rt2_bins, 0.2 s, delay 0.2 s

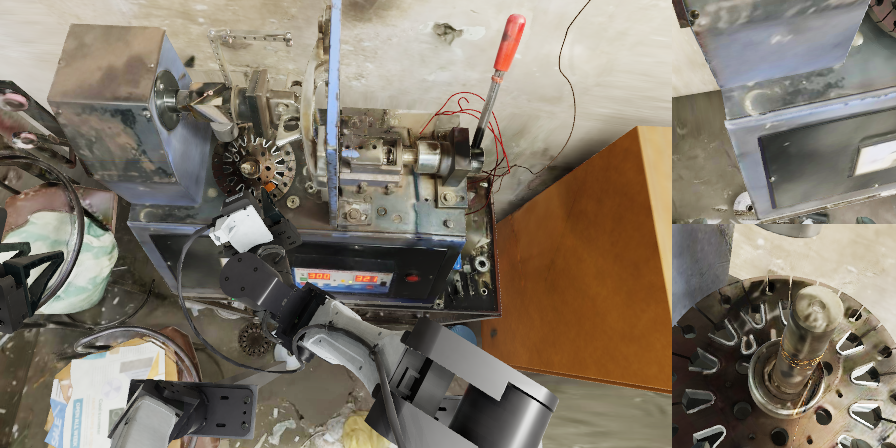R 322 139 106, 91 33 -26, 39 -89 23, 39. L 197 361 238, 65 -14 -75, -20 -98 1, 42. Camera 117 -1 710, 28 1 -96, 5 -100 0

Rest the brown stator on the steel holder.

0 142 130 125 138 133 126 151 128 128 128 128 128 128 146
